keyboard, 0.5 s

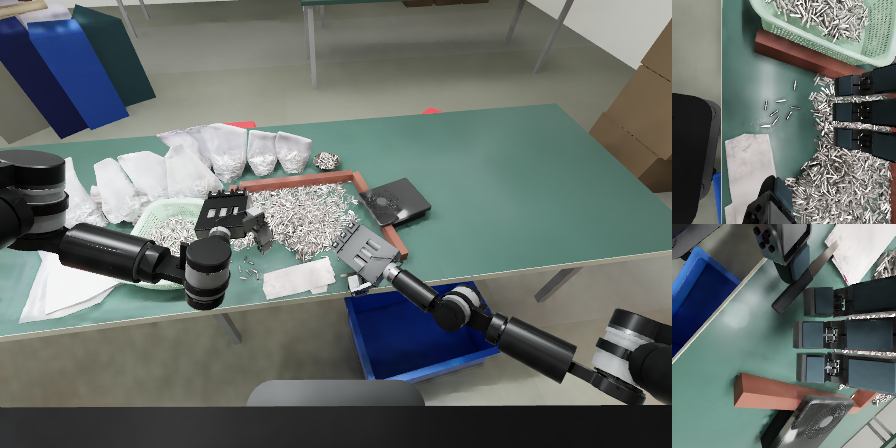R 58 772 464, 26 95 19, 13 16 -98, 10, tips -111 -72 125, -93 -90 114, -64 -102 117, -43 -122 111. L -211 673 494, 13 97 -19, -71 23 66, 81, tips -111 53 139, -134 143 137, -109 165 137, -84 183 130. Base. Camera 808, 0 77 63, 100 0 0

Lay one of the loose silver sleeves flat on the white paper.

R> a1 r2 w2 x1 L> f8 s2 x1
